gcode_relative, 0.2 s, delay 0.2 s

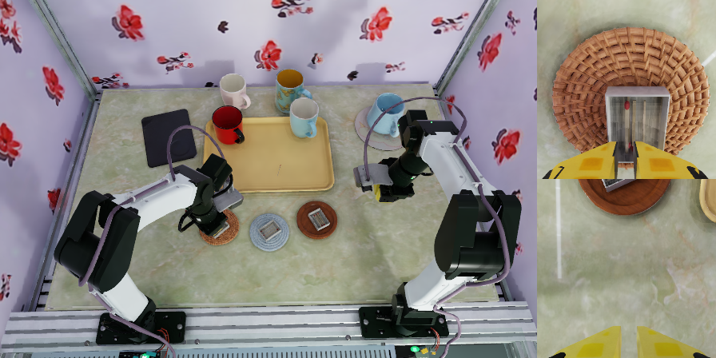R 282 -271 120, -2 26 -96, 100 9 0, 9. L 245 153 33, 4 -5 -100, -74 -67 0, 10. Camera -158 16 955, 51 -1 -86, -2 -100 0

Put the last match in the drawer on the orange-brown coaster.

T1 G91 G1 X0.0 Y0.0 Z0.0 A0.0 B0.0 C0.0 S9.0
T2 G91 G1 X18.1 Y-18.1 Z6.8 A-1.3 B-1.9 C2.9 S9.1
